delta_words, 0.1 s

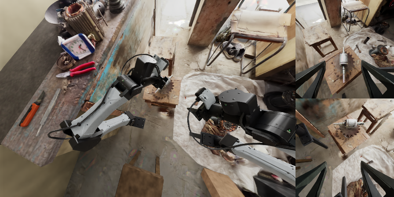R 197 453 103, -44 77 46, 72 0 70, 81. L 30 416 269, 56 62 56, 71 -1 -70, 85. Camera 683, -11 95 30, 99 11 0

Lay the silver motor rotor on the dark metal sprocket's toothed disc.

R right 0 tipaway 0 close 1 L left 9 down 18 near 9 tipnear 4 tipleft 4 open 1
